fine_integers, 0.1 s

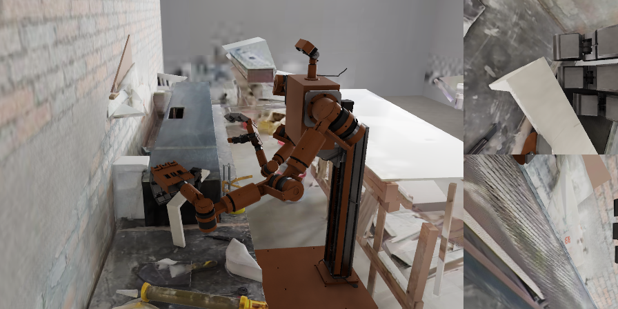R 332 -434 245, 92 -2 -39, 2 100 0, 114, tips -129 -30 147, -226 -162 111, -204 -195 108, -176 -221 95. L 612 305 221, -17 -10 -98, 95 -28 -14, 30, tips -134 57 131, -149 119 119, -107 130 122, -73 143 109. Camera 565 1836 960, -10 -93 -34, -99 11 0
33207,-43378,24518,249,19716,-130,11400,-12921,-3046,14706,-22620,-16207,11124,-20418,-19515,10761,-17627,-22103,9513,61170,30519,22078,-24757,-18651,3085,3043,-13402,5714,13073,-14892,11856,11871,-10721,12968,12214,-7278,14270,10893

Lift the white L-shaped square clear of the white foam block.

33230,-43403,24515,254,19715,-135,11400,-12891,-2995,14734,-22540,-16160,11189,-20395,-19501,10782,-17603,-22088,9535,61172,30519,22078,-24756,-18652,3086,3025,-13408,5729,13059,-14963,11931,11920,-10761,13008,12216,-7255,14245,10886
